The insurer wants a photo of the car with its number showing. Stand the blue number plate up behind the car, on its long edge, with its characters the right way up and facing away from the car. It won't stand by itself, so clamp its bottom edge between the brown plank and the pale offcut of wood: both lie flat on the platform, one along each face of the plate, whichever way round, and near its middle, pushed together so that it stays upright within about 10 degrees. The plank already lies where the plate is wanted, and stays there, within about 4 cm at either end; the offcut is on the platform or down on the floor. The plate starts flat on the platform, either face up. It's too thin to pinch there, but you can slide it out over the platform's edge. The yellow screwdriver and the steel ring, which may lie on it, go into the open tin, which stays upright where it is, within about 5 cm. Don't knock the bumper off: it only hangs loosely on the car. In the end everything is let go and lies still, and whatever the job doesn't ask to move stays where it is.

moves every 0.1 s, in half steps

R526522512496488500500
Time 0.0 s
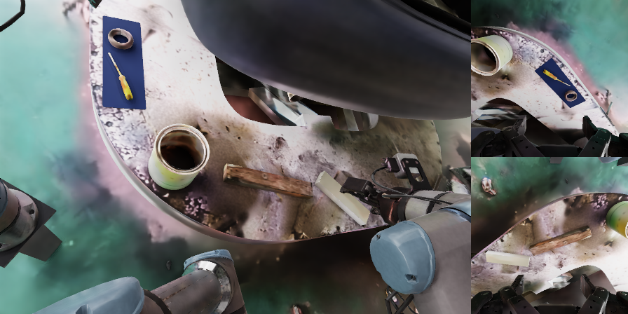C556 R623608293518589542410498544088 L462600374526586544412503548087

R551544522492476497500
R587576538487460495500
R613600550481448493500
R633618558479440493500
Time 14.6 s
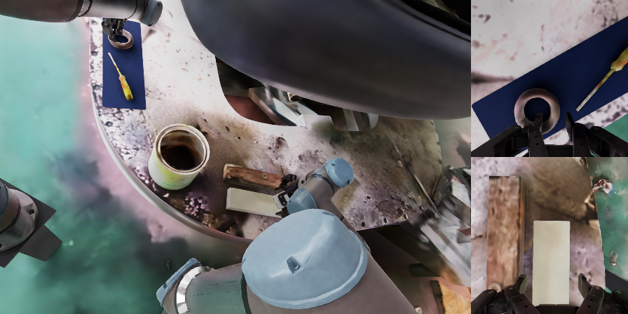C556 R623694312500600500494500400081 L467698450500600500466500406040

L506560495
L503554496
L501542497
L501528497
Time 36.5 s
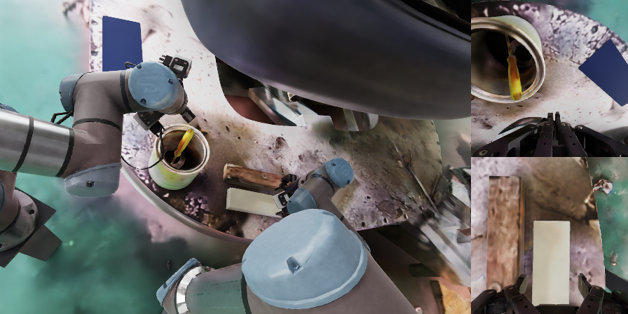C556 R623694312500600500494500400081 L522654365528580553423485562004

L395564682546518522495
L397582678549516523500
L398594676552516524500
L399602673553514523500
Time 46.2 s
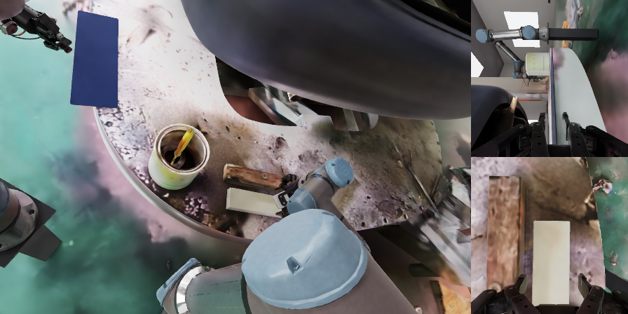C556 R623694312500600500494500400081 L433706433590502456499600502029

L500508504493496495500
L499506503
hold
hold
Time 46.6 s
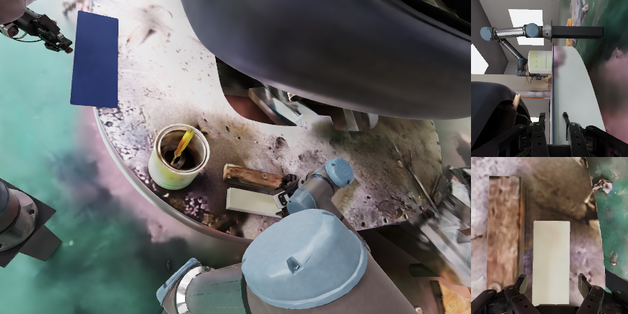C556 R623694312500600500494500400081 L434707433591499458501600499029

hold
hold
hold
hold
L519498489
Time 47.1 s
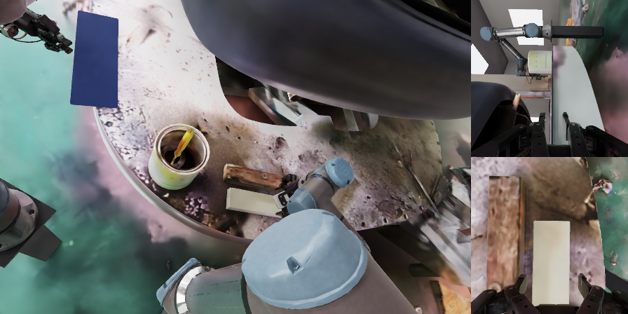C556 R623694312500600500494500400081 L433708433591499458501600499029

L538496482
L550496476
L558496474
L558496474
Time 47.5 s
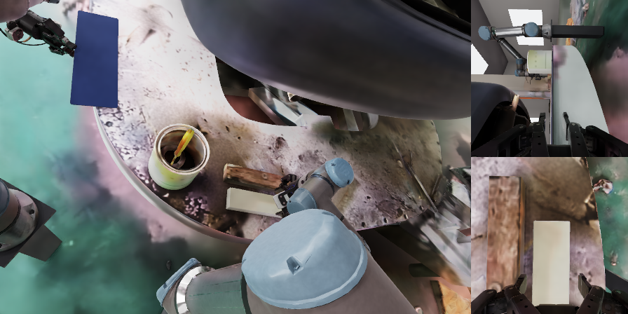C556 R623694312500600500494500400081 L438708431590499457500600500029

L558496474
L544498481
L530498488
L517498494500500500471
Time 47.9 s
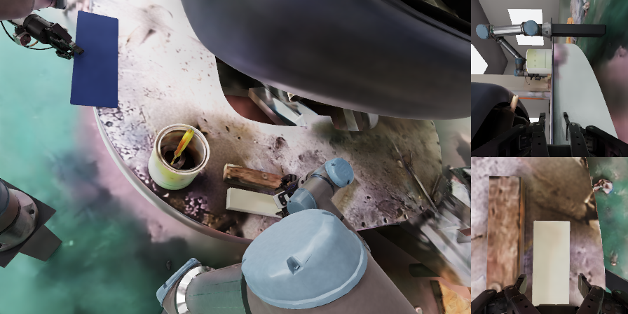C556 R623694312500600500494500400081 L444707428590500457500600500029

L510498497500500500471
L506498499500500500471
L504498500
L503498501500500500480
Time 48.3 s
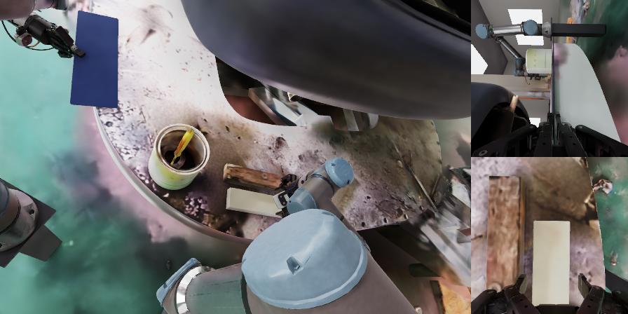C556 R623694312500600500494500400081 L445707428590500457500600500005

L501498502500500500494
hold
hold
hold
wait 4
